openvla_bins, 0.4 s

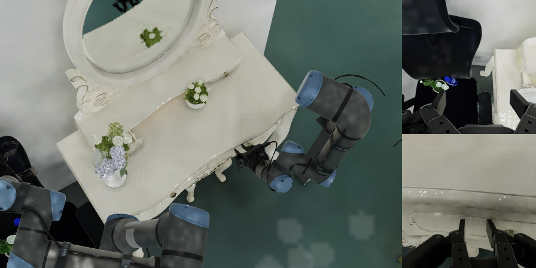R 170 67 1931, -47 -41 78, 82 -53 21, 33. L -579 150 1381, -28 -1 96, 81 -55 23, 88. Camera 1902, 0 -38 -93

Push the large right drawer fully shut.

127 125 129 128 128 128 94 128 128 128 128 128 128 255
